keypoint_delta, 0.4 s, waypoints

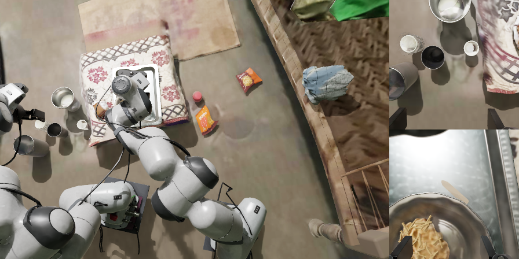R -278 1230 420, -5 98 21, 100 6 -5, 74. L -655 1050 256, 0 100 -1, 99 0 10, 88. Camera 1461, 0 98 21, 100 0 0

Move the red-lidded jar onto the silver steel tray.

R644509536533503541523498463 L500500500504500500495500499
